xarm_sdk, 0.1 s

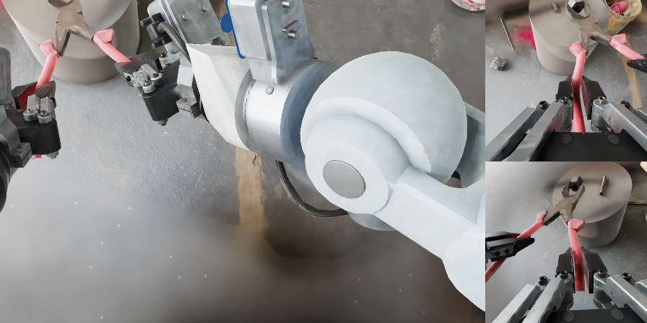R 463 148 200, 27 64 -72, 77 -59 -24, 11. L 423 219 193, 67 1 -75, 19 -97 16, 11. Camera 286 73 689, 21 -12 -97, 20 -97 16
right.set_servo_cartesian([463.4, 148.3, 200.0, -161.2, -40.7, 39.9])
right.set_gripper_position(96)
left.set_servo_cartesian([422.6, 219.4, 193.1, 168.0, -40.3, 19.1])
left.set_gripper_position(92)

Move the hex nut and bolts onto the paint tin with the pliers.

right.set_servo_cartesian([459.8, 152.2, 199.3, -160.8, -40.6, 39.8])
right.set_gripper_position(0)
left.set_servo_cartesian([425.5, 214.0, 198.2, 166.7, -40.6, 19.8])
left.set_gripper_position(0)
